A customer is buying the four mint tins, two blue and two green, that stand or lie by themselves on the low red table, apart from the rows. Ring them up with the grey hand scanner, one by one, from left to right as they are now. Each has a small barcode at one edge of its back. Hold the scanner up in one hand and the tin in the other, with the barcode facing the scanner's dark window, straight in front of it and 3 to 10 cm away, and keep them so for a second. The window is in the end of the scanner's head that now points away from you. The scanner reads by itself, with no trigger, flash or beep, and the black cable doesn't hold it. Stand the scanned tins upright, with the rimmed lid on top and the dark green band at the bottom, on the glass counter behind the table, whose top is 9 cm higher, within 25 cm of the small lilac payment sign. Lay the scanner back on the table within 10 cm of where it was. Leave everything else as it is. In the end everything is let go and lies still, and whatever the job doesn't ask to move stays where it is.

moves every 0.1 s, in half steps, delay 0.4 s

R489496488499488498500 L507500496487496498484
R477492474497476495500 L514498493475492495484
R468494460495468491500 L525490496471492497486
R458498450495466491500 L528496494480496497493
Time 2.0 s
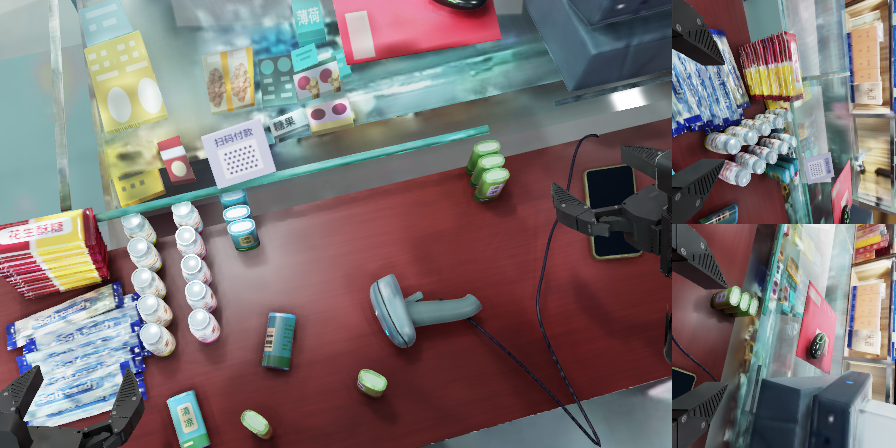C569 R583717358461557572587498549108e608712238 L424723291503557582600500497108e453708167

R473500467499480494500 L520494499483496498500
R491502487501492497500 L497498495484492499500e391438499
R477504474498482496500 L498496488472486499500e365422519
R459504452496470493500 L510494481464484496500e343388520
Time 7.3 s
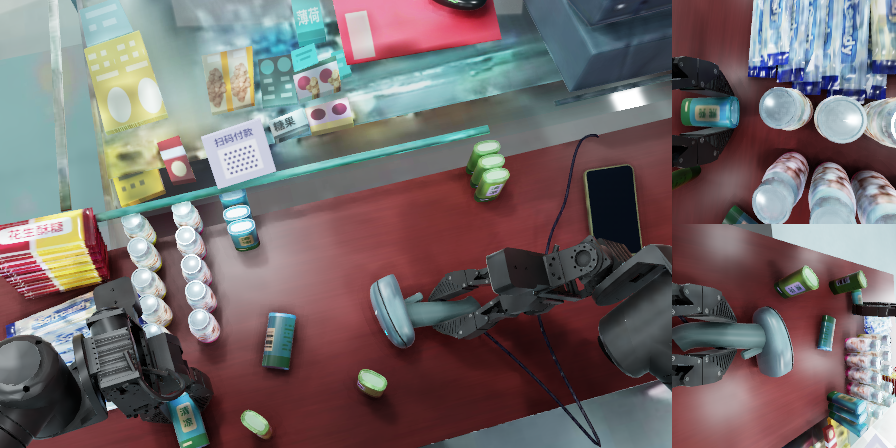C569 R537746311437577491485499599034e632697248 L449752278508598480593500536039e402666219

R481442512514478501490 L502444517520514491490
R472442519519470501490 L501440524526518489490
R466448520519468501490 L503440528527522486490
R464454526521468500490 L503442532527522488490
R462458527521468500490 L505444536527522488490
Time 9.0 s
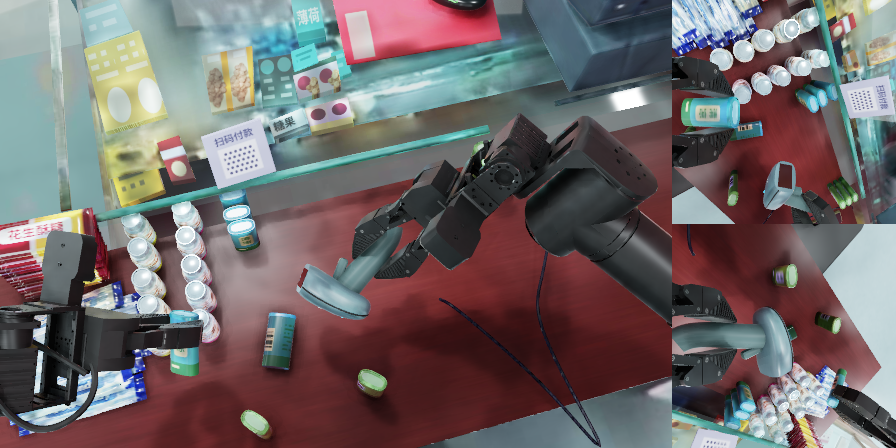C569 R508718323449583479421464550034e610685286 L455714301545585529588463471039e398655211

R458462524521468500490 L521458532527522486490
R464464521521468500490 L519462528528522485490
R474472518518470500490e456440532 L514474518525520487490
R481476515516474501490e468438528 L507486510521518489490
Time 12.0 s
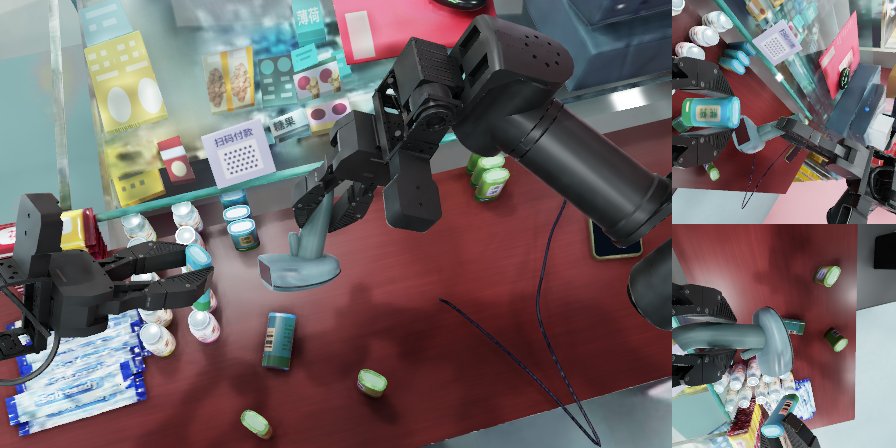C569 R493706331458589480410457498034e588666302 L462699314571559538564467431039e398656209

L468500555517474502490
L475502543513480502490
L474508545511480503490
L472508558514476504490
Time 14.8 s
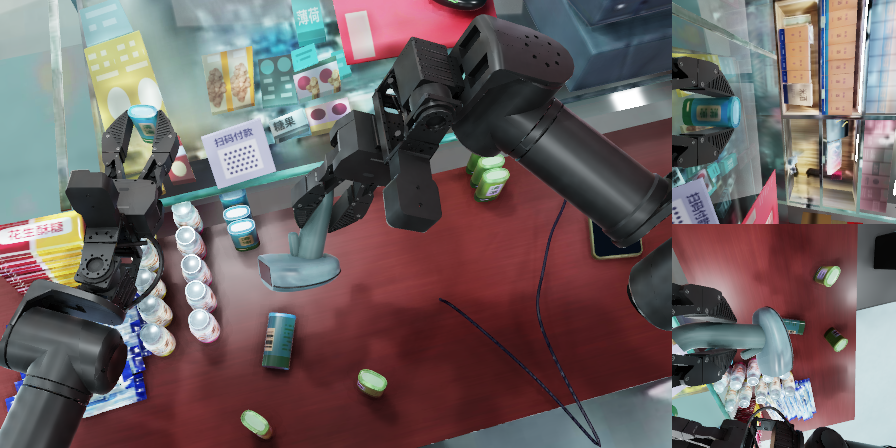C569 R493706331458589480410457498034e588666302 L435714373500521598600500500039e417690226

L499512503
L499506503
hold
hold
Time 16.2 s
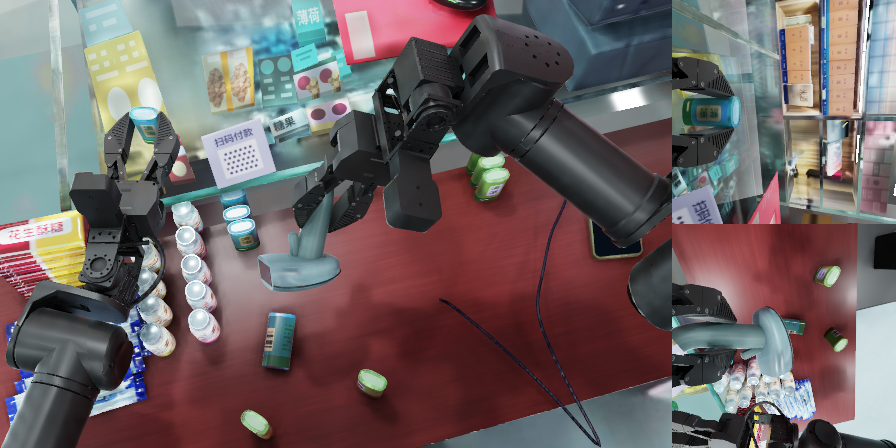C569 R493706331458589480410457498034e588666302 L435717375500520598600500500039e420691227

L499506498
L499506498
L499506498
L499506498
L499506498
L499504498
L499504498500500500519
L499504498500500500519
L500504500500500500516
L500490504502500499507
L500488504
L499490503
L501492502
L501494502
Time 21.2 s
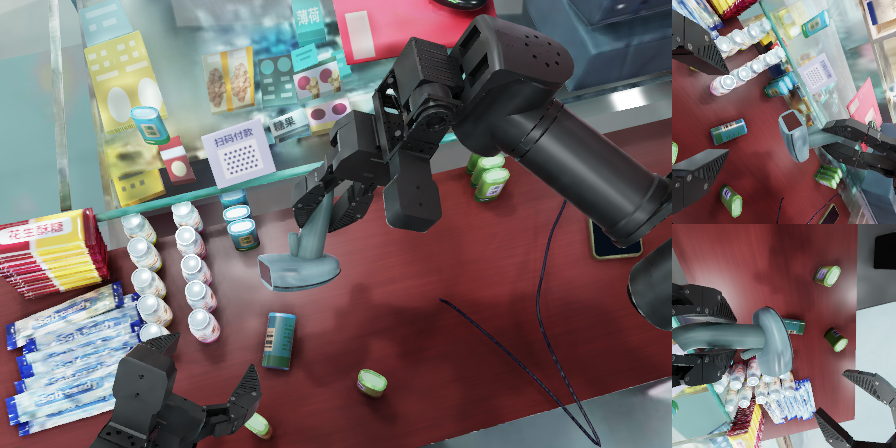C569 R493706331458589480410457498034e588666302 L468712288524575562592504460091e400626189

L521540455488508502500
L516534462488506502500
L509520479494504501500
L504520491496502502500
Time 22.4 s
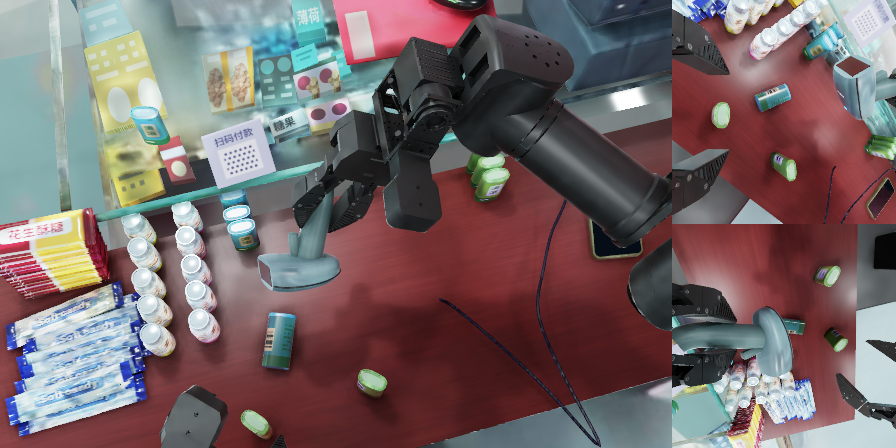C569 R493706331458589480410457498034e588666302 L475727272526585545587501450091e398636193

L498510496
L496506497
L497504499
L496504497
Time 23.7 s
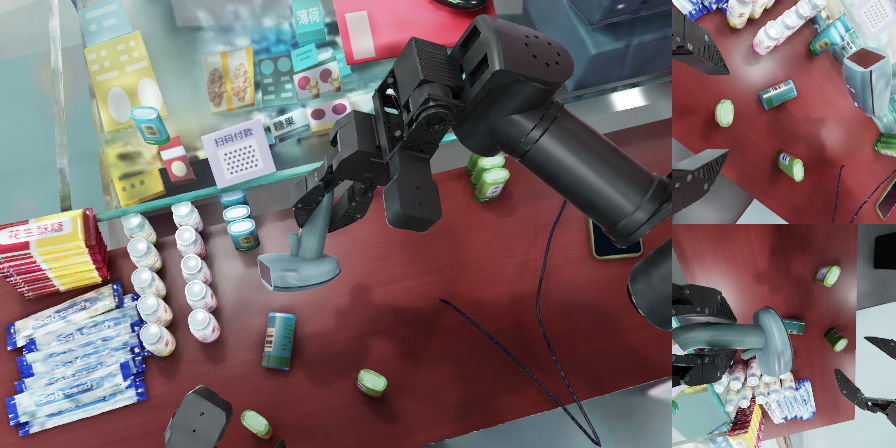C569 R493706331458589480410457498034e588666302 L475730271525586544586500449091e397640193

L508534507499508498477
L505532504501508497491
L503522501
L501516497
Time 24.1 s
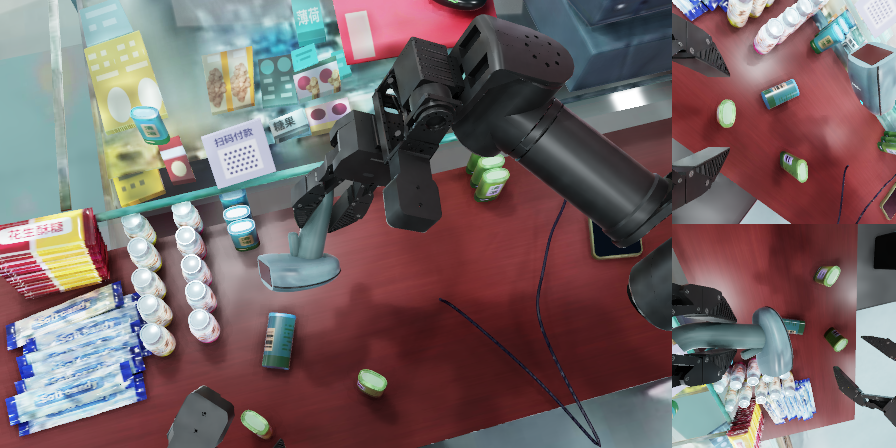C569 R493706331458589480410457498034e588666302 L475733271526587542585501447072e397644194

L503506501500498500460
L503502501500498500460
L503498501499500498460
L503498501500500500461
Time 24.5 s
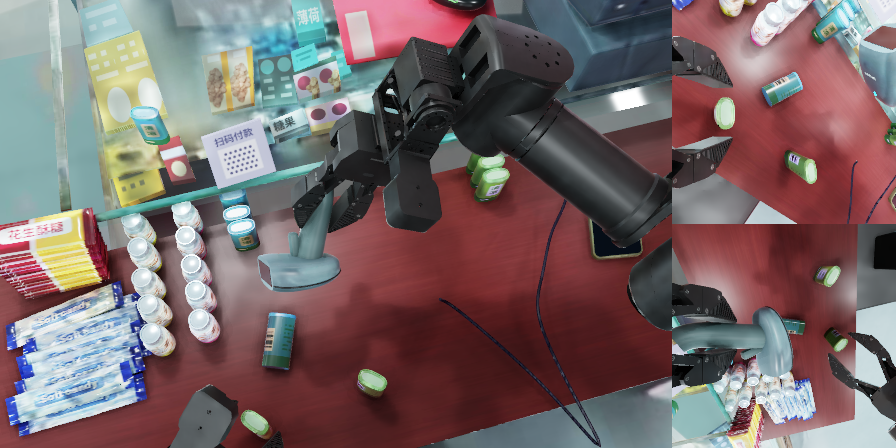C569 R493706331458589480410457498034e588666302 L475738272528587542583500444064e397649194

L501498502500500500461
L501498502500500500461
L498474505
L497452511
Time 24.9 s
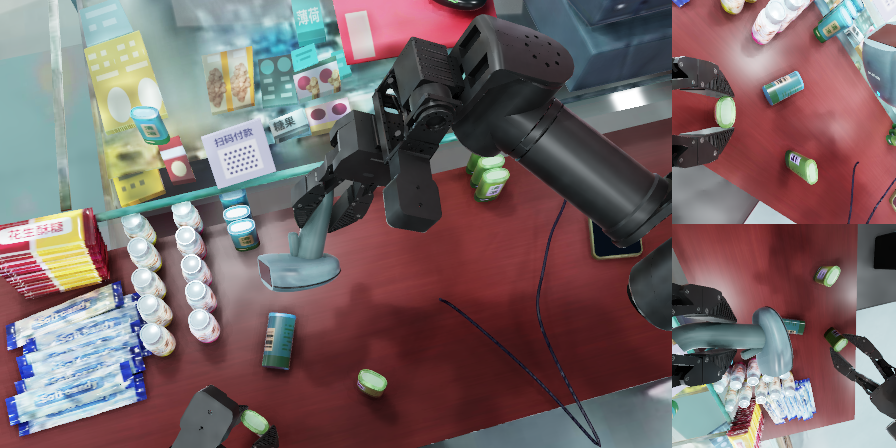C569 R493706331458589480410457498034e588666302 L475739272528587541583500444039e397650194

L486426533497506504490
L478412548492512506490
L470406584492514506490
L466412599492516506490
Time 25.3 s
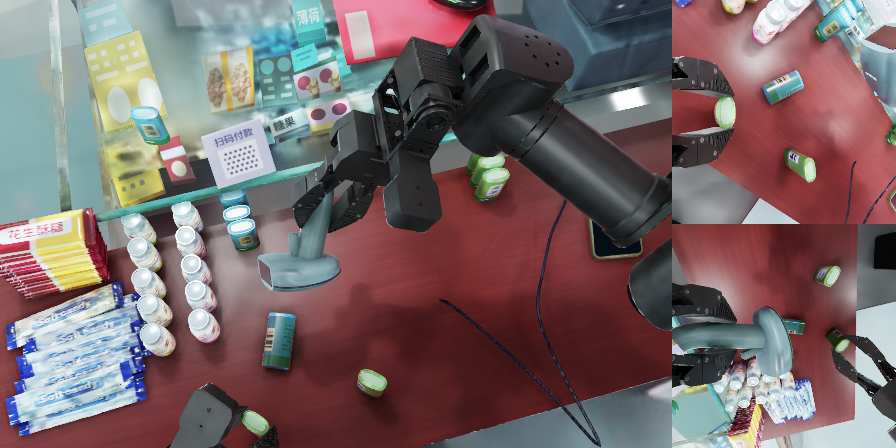C569 R493706331458589480410457498034e588666302 L476736272528587540583498445039e398652195

L467422604490516507490
L464430598486514507490e502388614
L462434595483516511490e509360599
L460430600481518512490e525364600
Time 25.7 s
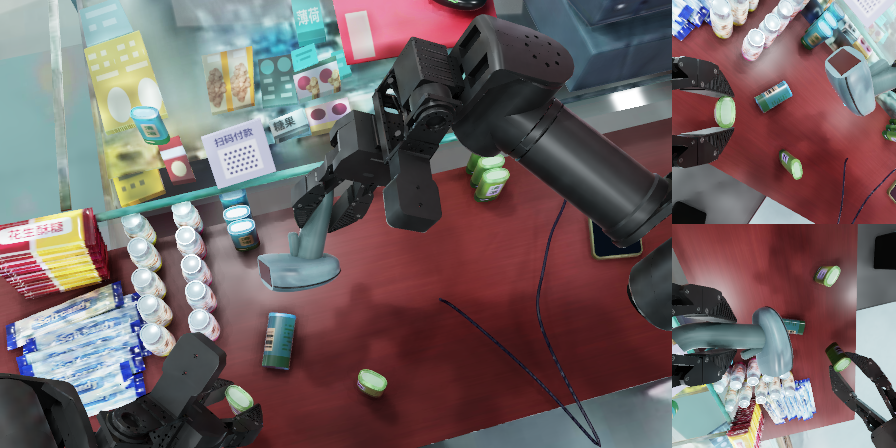C569 R493706331458589480410457498034e588666302 L471722280528592529578496437039e400663207

L464430594481518512490e540380592
L468432585480518513490e548384583
L477442564480518513490e552392568
L480454547482516514490e550404553
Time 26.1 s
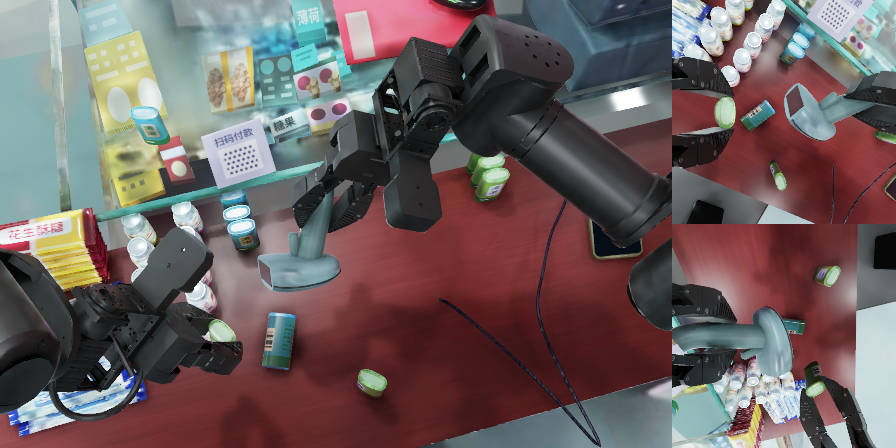C569 R493706331458589480410457498034e588666302 L466709299527595515570491429039e404649232

L485478524491508509490
L489496506
hold
hold
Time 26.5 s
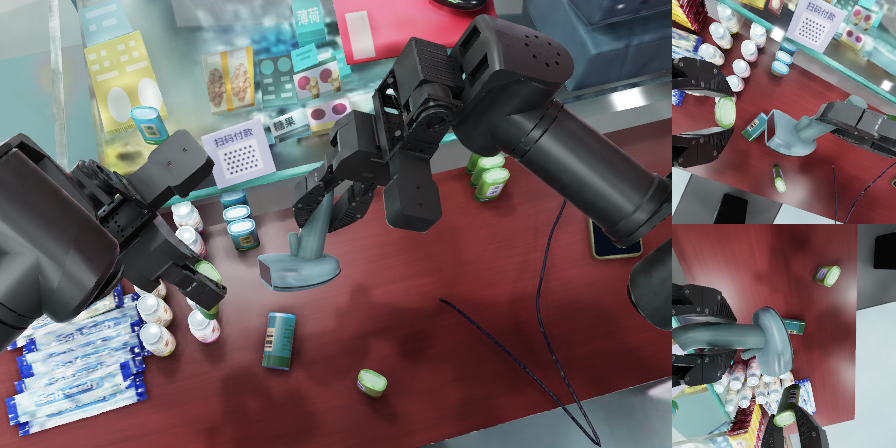C569 R493706331458589480410457498034e588666302 L462698311522598500561486422039e411632244

hold
hold
hold
hold
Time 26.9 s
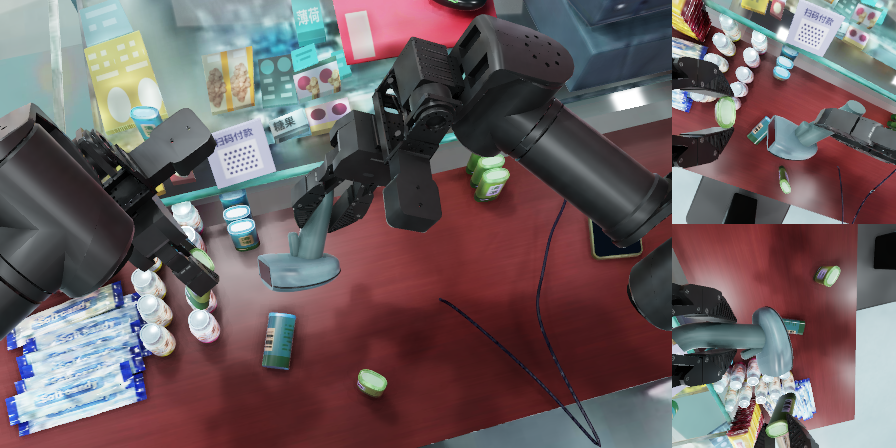C569 R493706331458589480410457498034e588666302 L461698312521598499561486422039e413627246

hold
hold
hold
hold
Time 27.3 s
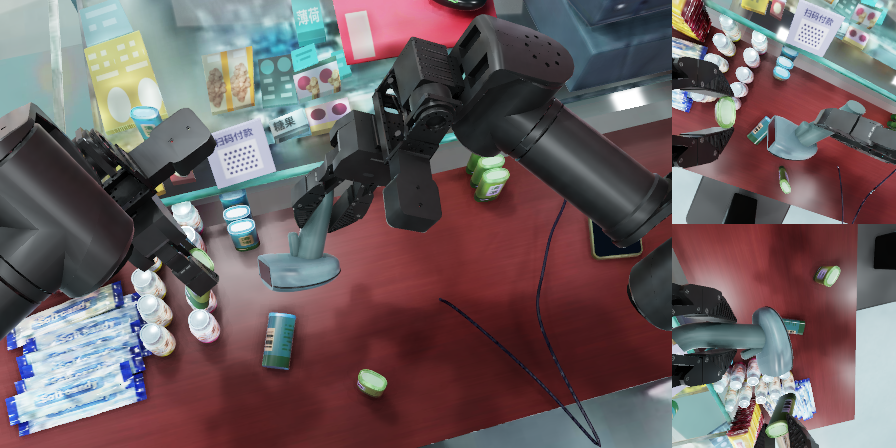C569 R493706331458589480410457498034e588666302 L461698312521598499561486422039e413627246

hold
hold
hold
R507502496492512502490 L486498516506488499490
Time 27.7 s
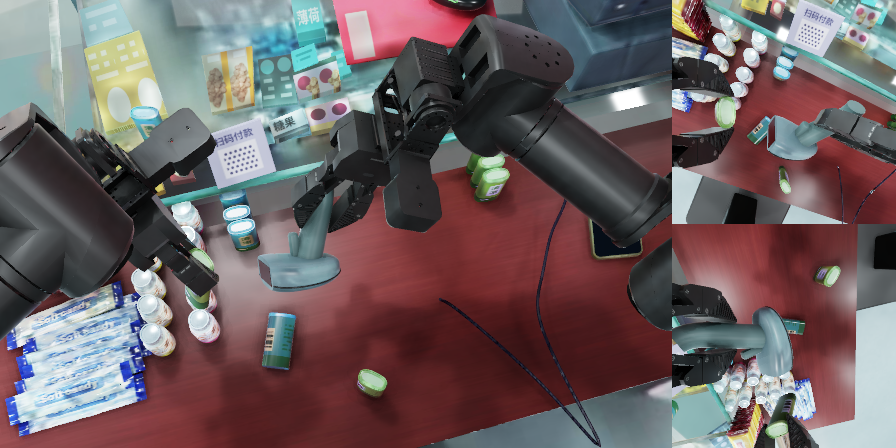C569 R493706331458589480410457498034e588666302 L461698312521598499561486422039e413627246

R513502491486522503490 L472496533512478498490
R524506485484524504490 L466498552515472494490
R525506482485524506490e565508486 L466504561515474494490
R524508485487520505490e558500490 L472506553512478496490e500504500
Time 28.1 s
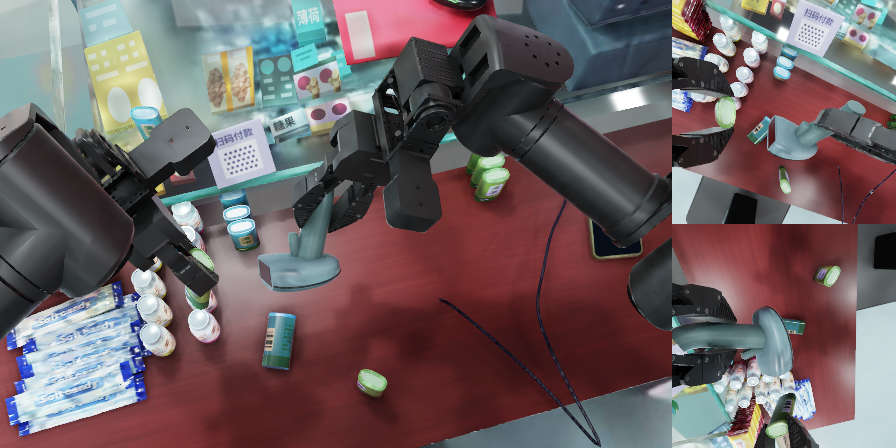C569 R493706331457588480410457502034e591666301 L460698313520598501563488423039e413629246

R528510485487518500490 L474508554512478496490e501502502
R526508482483522502490 L467508565514474497490
R524506485486520503490 L475510556512478496490
R524506485488520504490 L480516556512478496490
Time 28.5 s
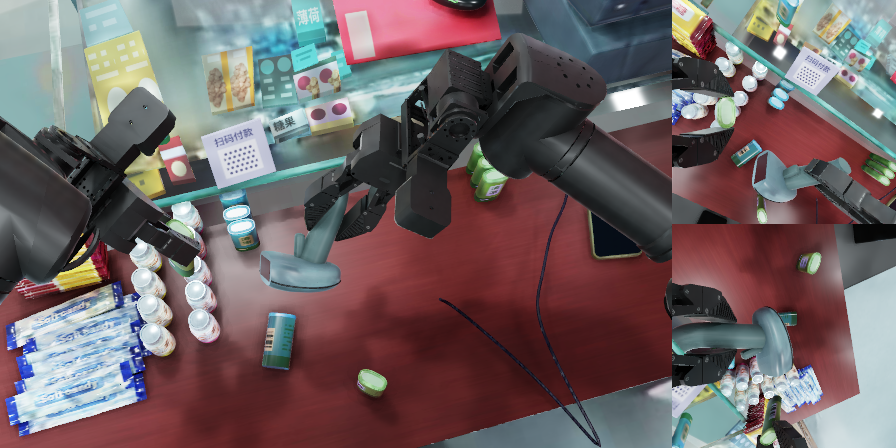C569 R498706329450584479414455522034e601669299 L454698324522597514575492435039e411633245

R523506483487522505490 L477518564515476494490
R524506485486518503490 L479518554512478493490e503512505
R524508485486520503490 L481522553512478496490e503510505
R524506485486524503490 L471528561513476500490
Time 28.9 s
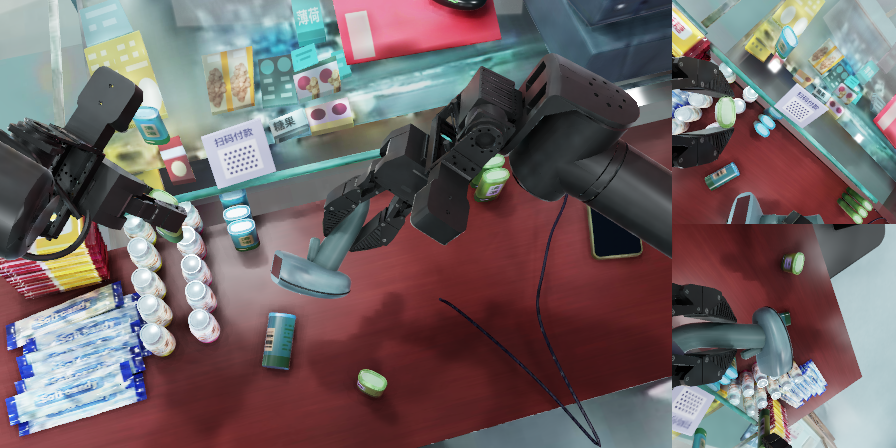C569 R502707326445581478419456539034e611670295 L447700336519594527585498448039e412635246

R526506484488520502490 L480530551512480496490
R521504484488516504490 L486534541509482495490
R520506487488516504490 L487532539507484496490
R519506488489514501490 L490532532505488497490
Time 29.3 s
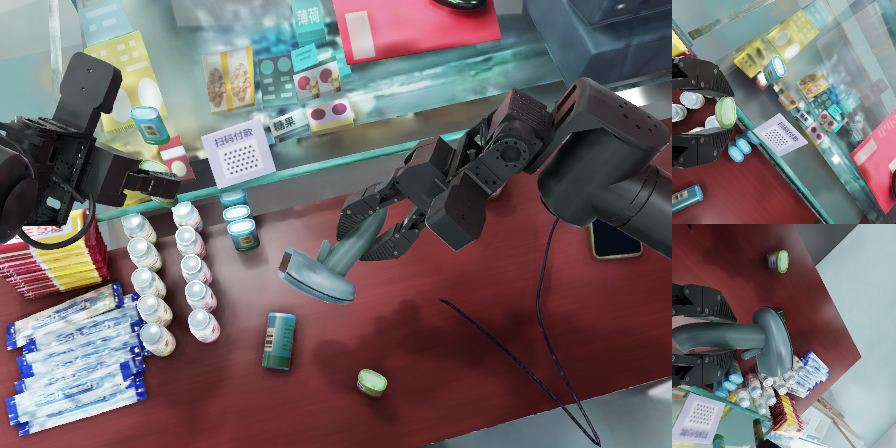C569 R506708324440577479427458554034e619671291 L443703346517591538592500460039e412638247

R515504490492512502490 L493526526506490499490
R508502494495508503490 L496518518504492498490
R511504494494508501490 L500518509
R508502494494508501490 L500516509
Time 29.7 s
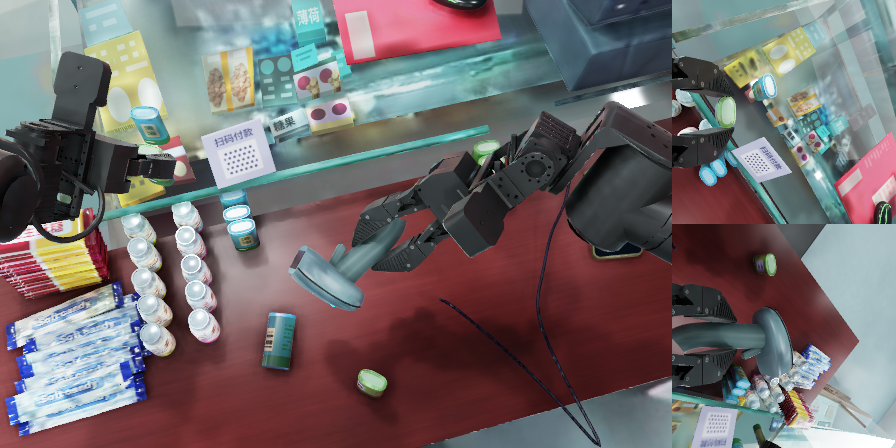C569 R511709321436574480436462567034e626671286 L439710356513588546596500473039e413644249

R508502494496508500490 L501518506
R506502494496508500490 L500516504
R506502494496506502490 L500516504
R507502496496506502490 L500514504
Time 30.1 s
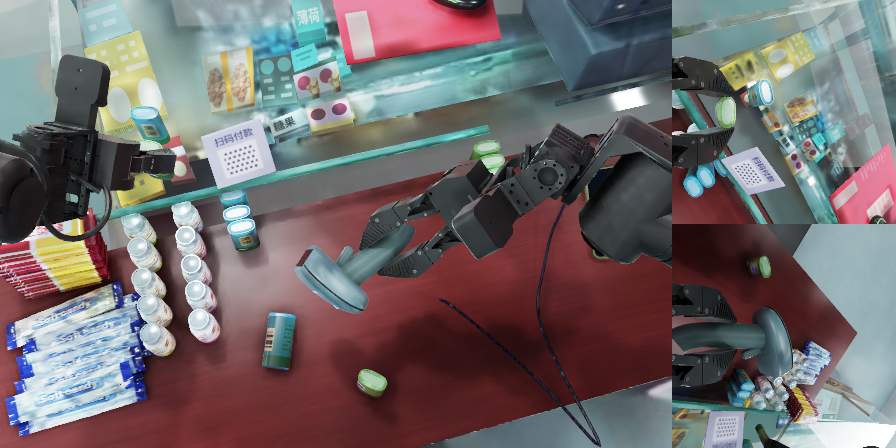C569 R513709320434572481441464572034e630671284 L438714358512587548597500476039e414646250

R507502496496506500490 L502516504
R503502496 L501512502
L503508501
L502504499
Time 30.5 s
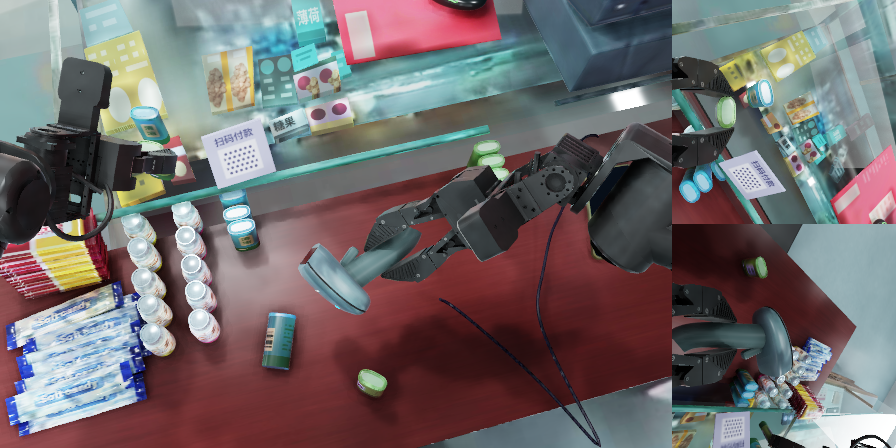C569 R514709319432571483445466576034e632670282 L438716359512587548597500476039e414647250

L502504499
L502506499
L502506499
L500504500
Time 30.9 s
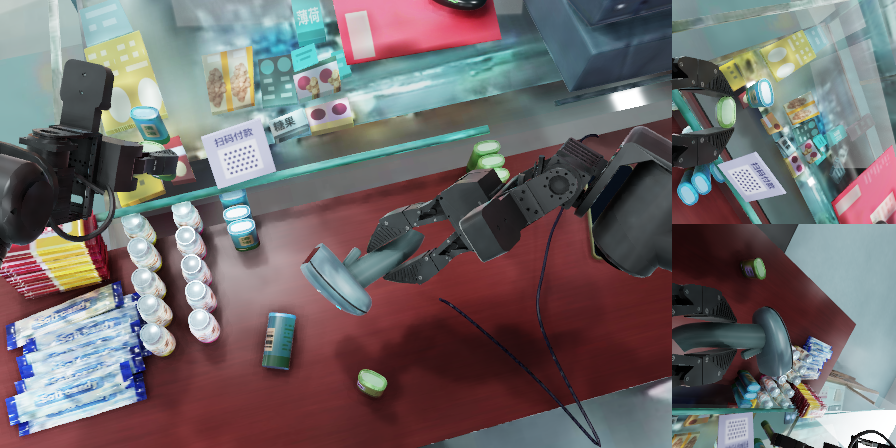C569 R514710319432571483446467577034e633670281 L438717360512587549597500476039e414648250

L500504500
L501504497
L501504497
L501504497
R504500498493510504490 L499504498500500500519
R506500494487520505490 L499504498500500500519
R514506488481526503490 L500482487500500500517
R515506485480530504490 L500452482503500501508
R515506485483526502490 L512440471496498502500
R513504486486522503490 L528446458489498501500
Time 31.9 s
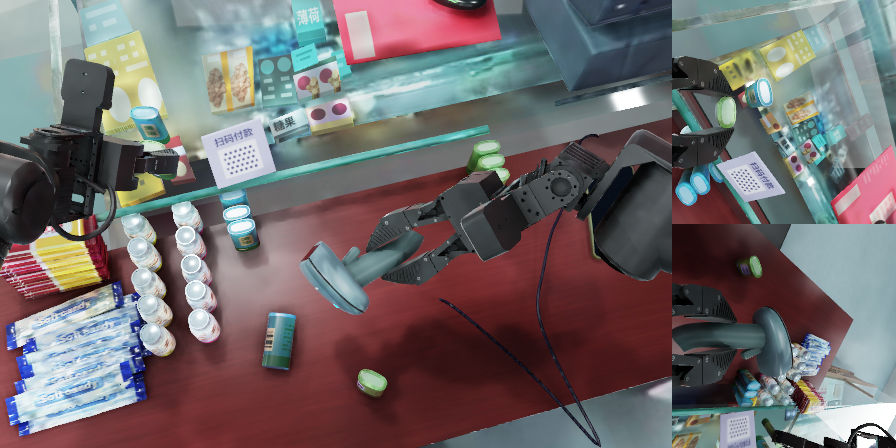C569 R515709319429569485453470583034e635670280 L439718359512587548597500476050e414648250

R510502488488520504490 L530448459489500501500
R512506489488520502490 L535466459488498504534
R512504489486520503490 L541482453484496504534
R511504490486518503490 L545490452484498504526
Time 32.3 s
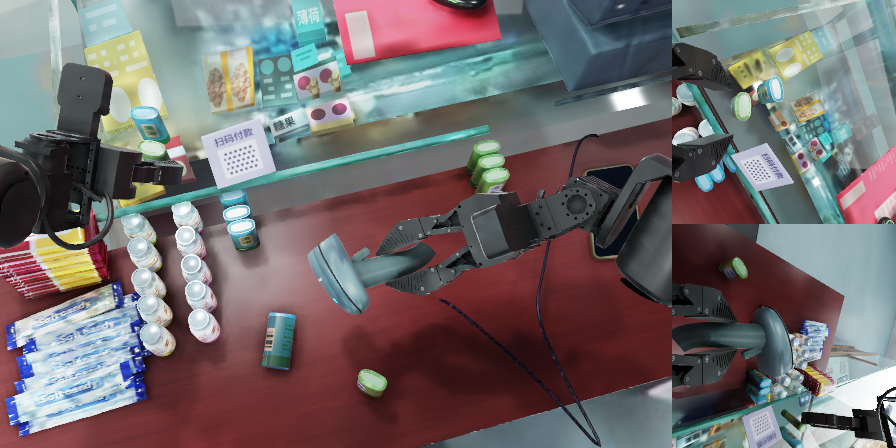C569 R517710316424565491471480594034e640668275 L441711351511590543597499478057e413645249

R511504490488518502490 L540498456484498504511
R511504490488520502490 L543510453482498505500
R512504489488520502490 L539514454482498505500
R512504489486520503490 L538518457482498505500
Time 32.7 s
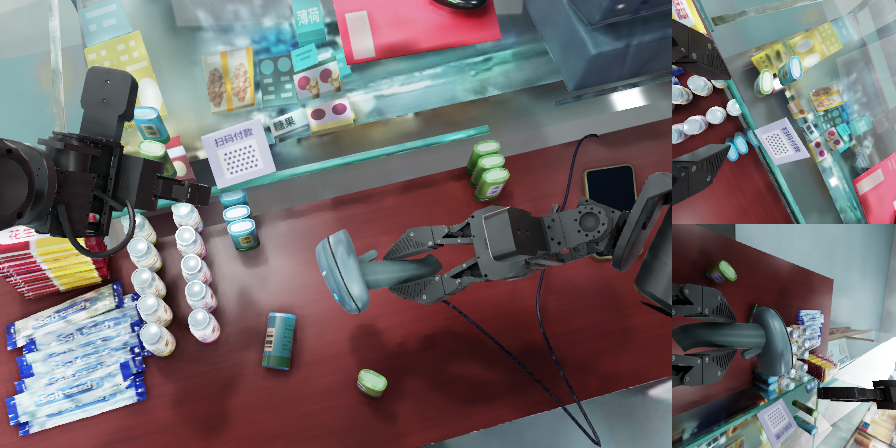C569 R519710315422562496486489598034e644666272 L449708341508594532598498480089e414643250

R511504490486520503490e514496479 L543524457482496505500
R511506490488518502490e512496480 L543526457482496505500
R510504488487520505490 L538530457482498505500e516486517
R511504490487520505490 L539534459482498505500
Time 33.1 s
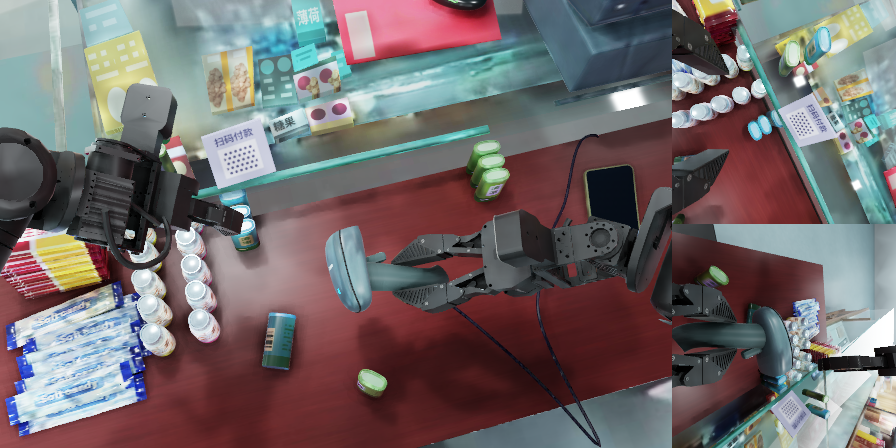C569 R520711313420561501499497600034e646664269 L457710331506598520598498481091e416641252

R511504490486518503490 L536534461482498505500
R510502488486520503490 L537538463480498506500
R511502490488520504490 L536544465480496506500
R510504488488518504490 L534546466482496505500
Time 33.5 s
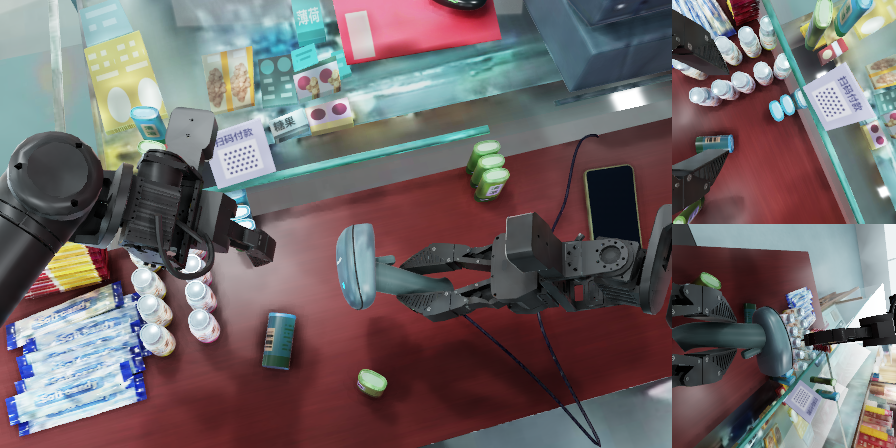C569 R522711312419559507514507599034e649662266 L466716322504600506599497484091e419640255

R508506489488518502490 L529552469482496505500
R507502492489514501490 L525550475484498504500
R505500493492512502490 L520546478486498503500
R505500497495510503490 L515536485488496502500
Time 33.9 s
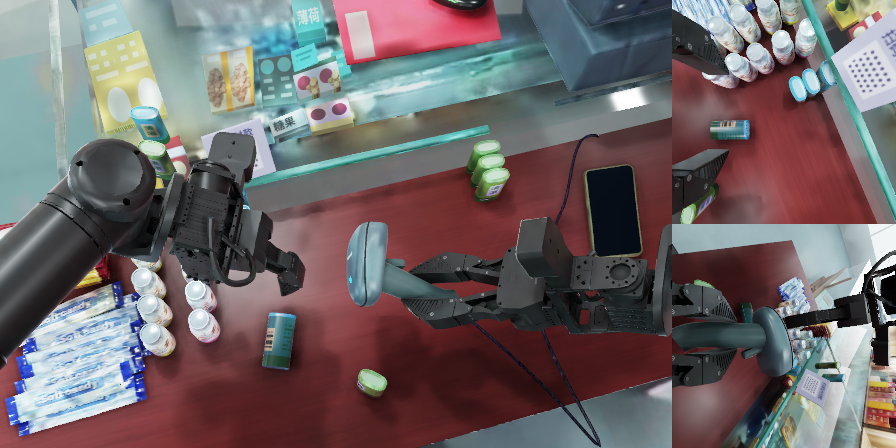C569 R524712310420558515530517594034e652657263 L475726313500600491599499487091e424641260

R502502495496504502490 L510530493490496503500
L504526498492498502500e527502517
L502522499494498501500e524500515
L499514503495498503500
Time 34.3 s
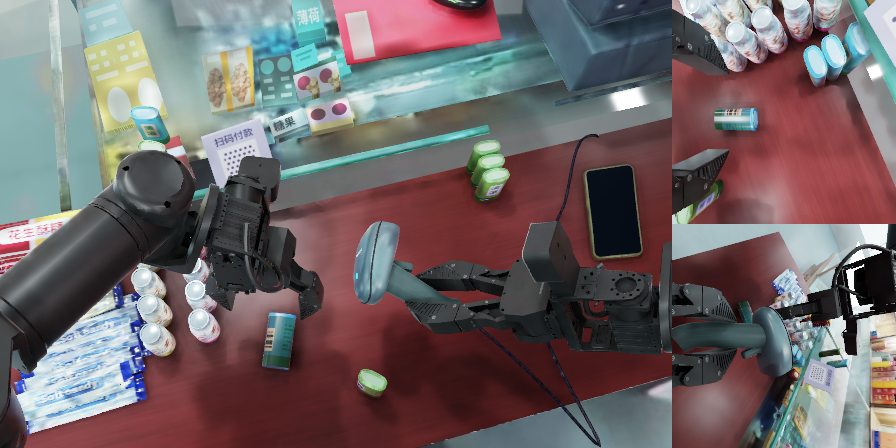C569 R525712308420557519538524589034e653654262 L479735307499598480599499488091e429645264

L502510504
L501512502496500502500
L501512502
L503512501496498502500
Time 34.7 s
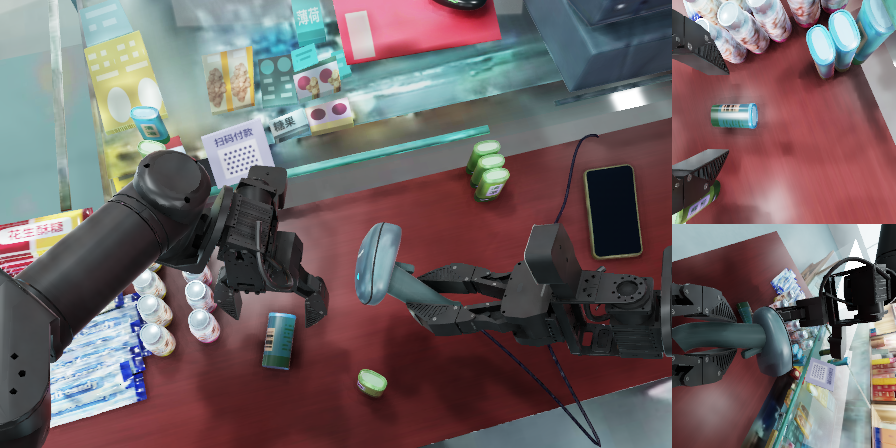C569 R526713308420558519538524589034e653653262 L480740306498597474599499489091e434647267

L501510502
L499504503
hold
L500498504
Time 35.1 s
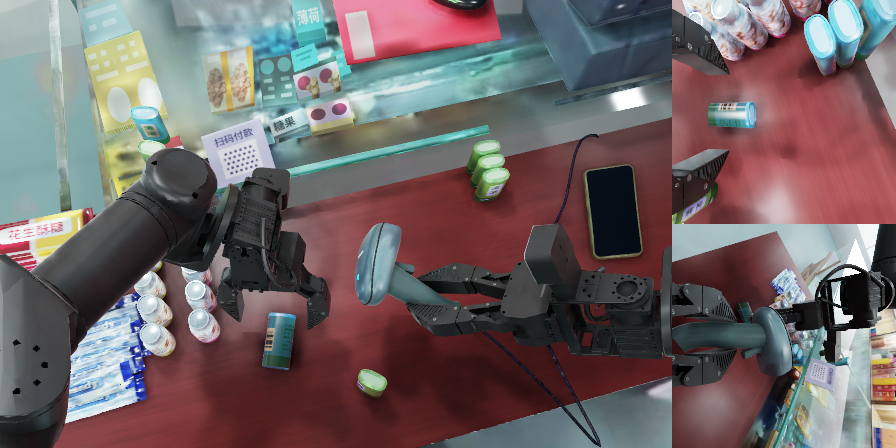C569 R525713308420558519538524589034e653653262 L481742306497596471599500490091e436648268

L500498504
L500498504
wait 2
L504516503500500500472
L505532502500500500472
L507538496499502498477
L505534497499502498491
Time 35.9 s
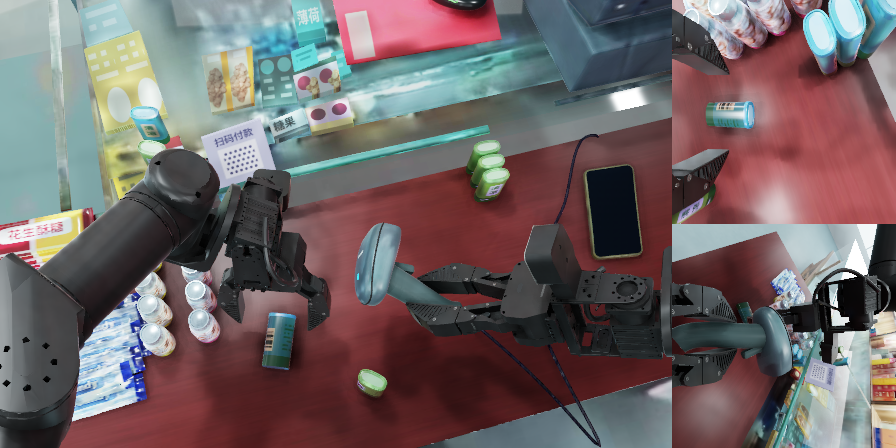C569 R525713308420557519538524589034e653653262 L481743306497596471599500490091e437650269

L506524499
L504516498
L502506499500500500460
L502502499500500500460
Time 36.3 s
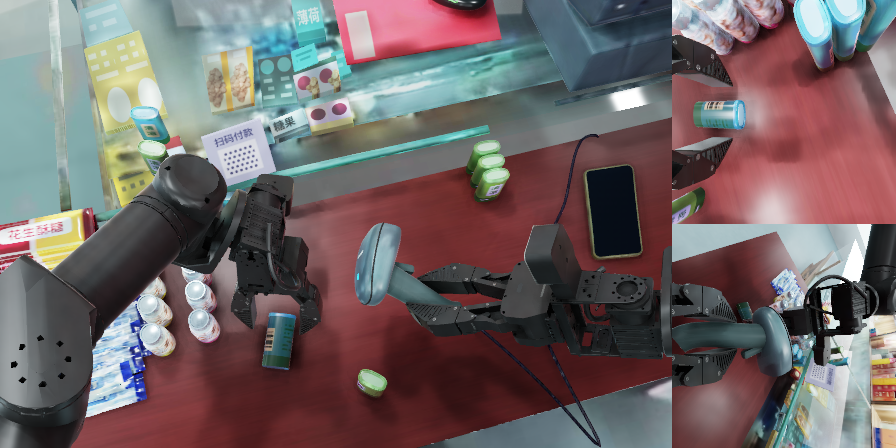C569 R525713308420557519538524589034e653653262 L481749307497596471599500489065e439652269

L504500498499500498460
L502500499499500498461
L502500499500500500461
L504500498500500500461
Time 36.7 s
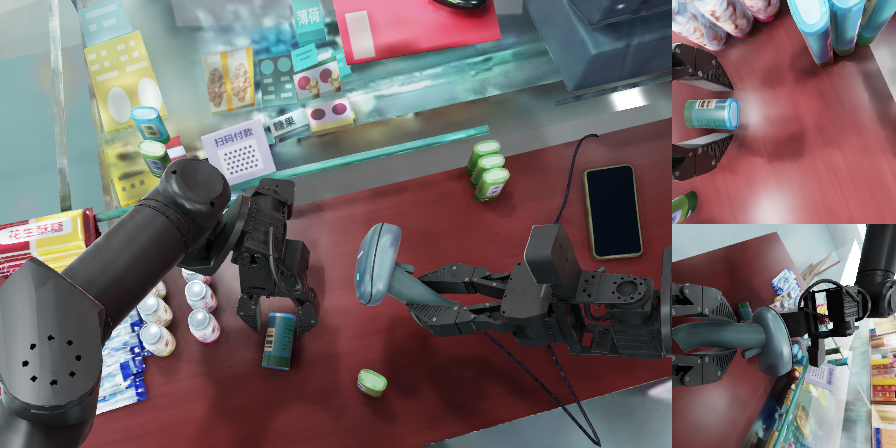C569 R525713308420557519538524589034e653653262 L481751307497596471599500489040e440654270

L504482503
L503466510
L509450534512494498490
L515442551523486497490
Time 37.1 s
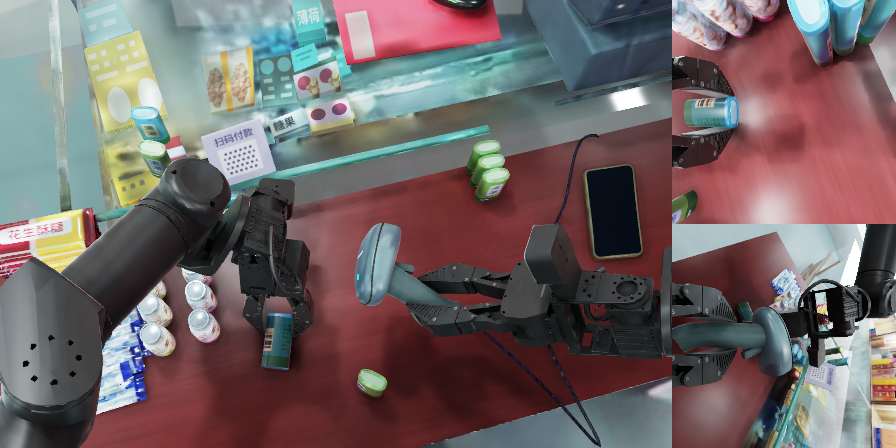C569 R525713308420557519538524589034e653653262 L481751306497596471599500489040e440653270

L522440559530482493490
L526444563532482492490e454492472
L533450562534482491490e459504474
L538454559533482489490
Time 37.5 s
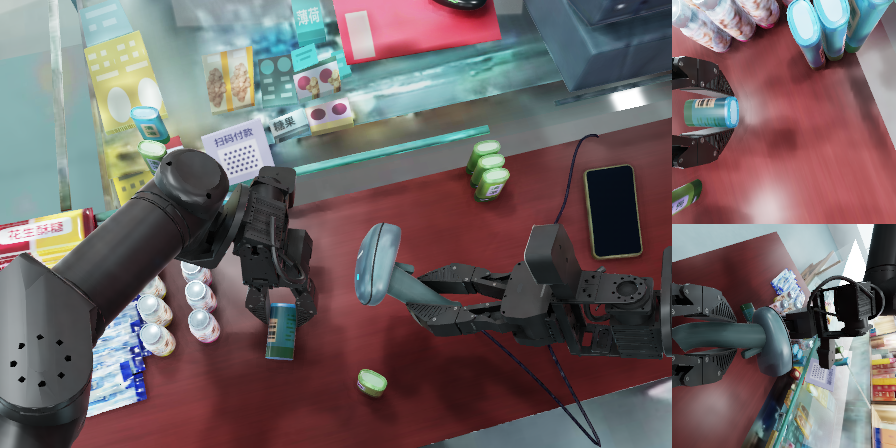C569 R525713308420557519538524589034e653653262 L483745311499597476600499493040e438651269

L542454557534482491490
L539454561534482491490
L541456553532484492490
L540462549530484493490e494522494
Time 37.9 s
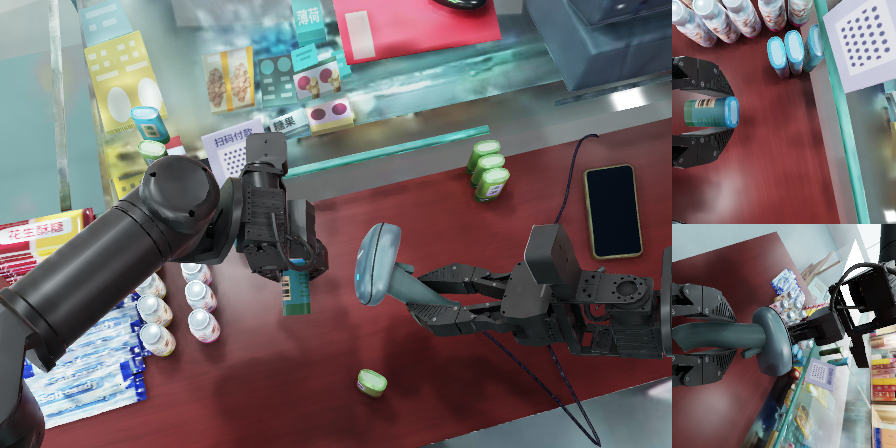C569 R525713308420557519538524589034e653653262 L489733326506600503600494508040e429648264

L531476529520490494490e498522496
L534474530519488492490
L539462545528482492490
L557454540532480492490
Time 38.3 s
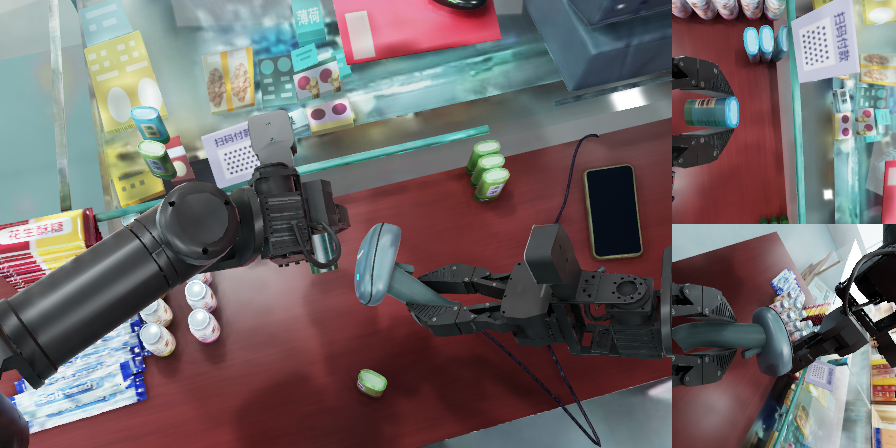C569 R525713308420557519538524589034e653653262 L497724339508596528597486518040e427648262

L564456532532482492490
L563462521532484492490
L554466512532482492490e533548512
L545480499528484492490e531550506
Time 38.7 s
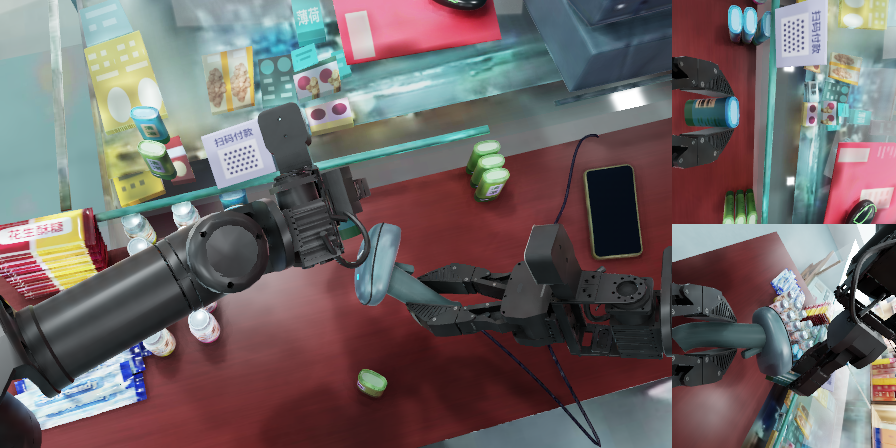C569 R525713308420557519538524589034e653653262 L503718346509590543594479526040e428652262

L537490492525486491490
L517498493513492495490
L509508491
hold
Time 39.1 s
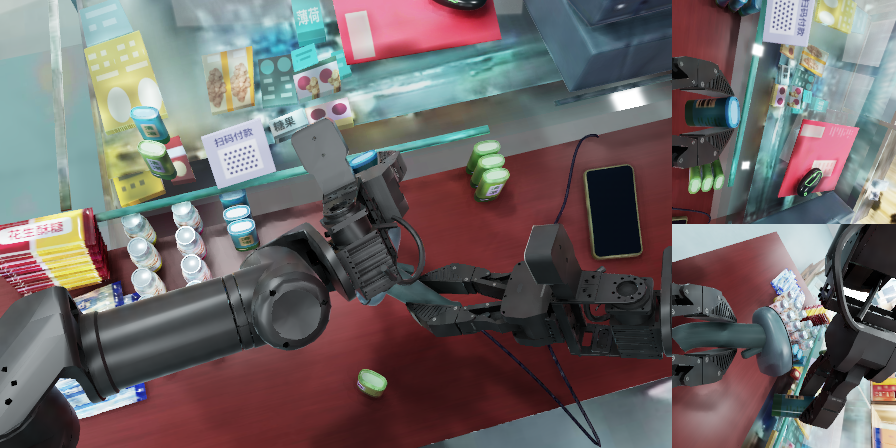C569 R525713308420557519538524589034e653653262 L514709352505574567588465532040e434659265

hold
hold
hold
hold
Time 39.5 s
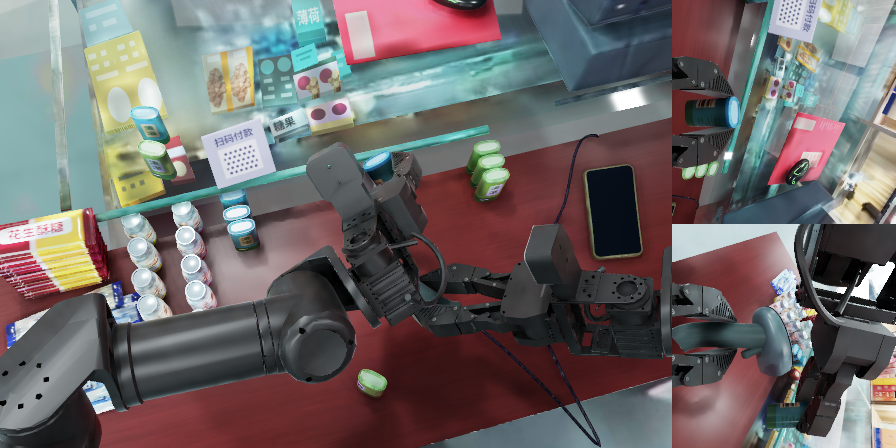C569 R525713308420557519538524589034e653653262 L517708351504570571586462533039e436663266

hold
hold
hold
hold
hold
